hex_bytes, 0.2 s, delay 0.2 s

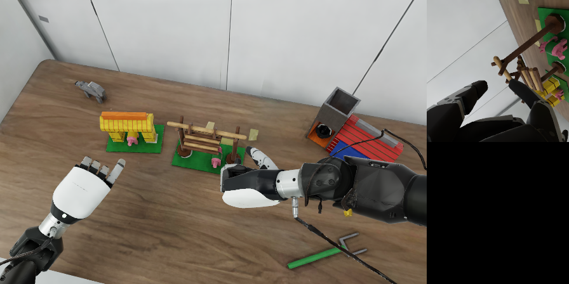R 65 605 293, -21 22 95, -53 79 -30, 27, tips -8 131 178, -6 180 173, -12 129 110, -34 125 105, -51 127 109. L -238 672 292, 15 69 70, 82 -49 31, 45, tips 55 123 171, 51 189 164, 41 132 105, 62 129 97, 78 128 96. Camera 764, 0 88 48, 100 0 0

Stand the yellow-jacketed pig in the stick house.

8407BF78787489B998A547FD7F48037FD80E8038008008008008008008008008007FD81B8D582D8C39AEA427FB8157FE7FC7F07FF800800800800800800800800800
